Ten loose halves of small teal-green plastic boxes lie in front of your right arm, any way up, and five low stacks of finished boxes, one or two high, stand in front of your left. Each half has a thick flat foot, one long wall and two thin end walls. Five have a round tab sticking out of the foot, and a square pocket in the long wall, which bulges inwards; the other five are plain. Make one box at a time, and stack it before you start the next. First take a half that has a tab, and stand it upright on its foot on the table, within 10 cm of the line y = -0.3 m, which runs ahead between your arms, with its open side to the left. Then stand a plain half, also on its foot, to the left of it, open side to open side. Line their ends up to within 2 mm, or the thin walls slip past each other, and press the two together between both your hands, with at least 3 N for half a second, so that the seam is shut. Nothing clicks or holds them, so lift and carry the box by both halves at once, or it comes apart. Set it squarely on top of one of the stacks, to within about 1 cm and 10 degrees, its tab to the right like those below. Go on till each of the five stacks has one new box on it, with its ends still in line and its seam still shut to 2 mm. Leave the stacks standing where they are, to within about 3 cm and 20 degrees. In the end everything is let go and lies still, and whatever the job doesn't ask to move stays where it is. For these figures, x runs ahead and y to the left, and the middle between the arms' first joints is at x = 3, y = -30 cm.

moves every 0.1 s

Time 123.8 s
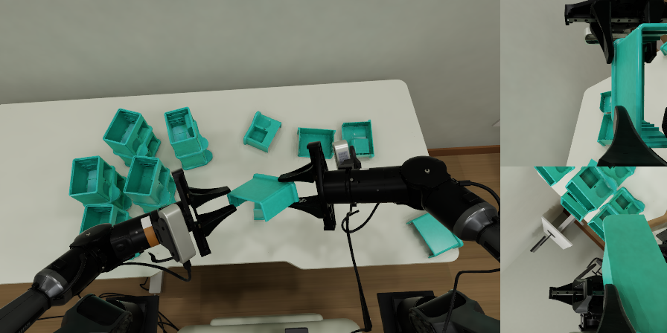C567 R509638294409541511522568430043 L486637290590513541524565428031

L523506516
L516505512
L508502506501498501489
L505502503501499501489
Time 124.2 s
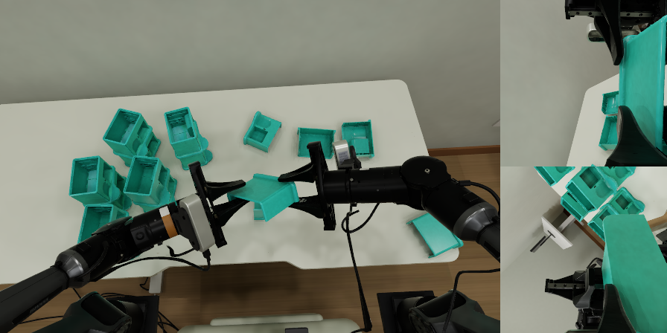C567 R509638294409541511522568430043 L492638293589513543525565428023

L502502501500499501475
L501502500500500501479
L500502500500500501494
hold
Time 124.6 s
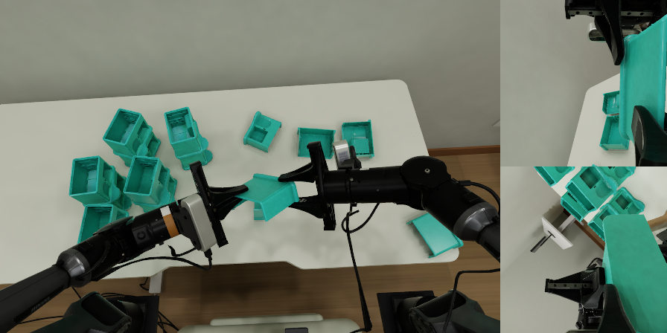C567 R509638294409541511522568430043 L492638294589513543525565429002

hold
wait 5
R501500499501500500531
R502499499501500500531
R512495498501500499525
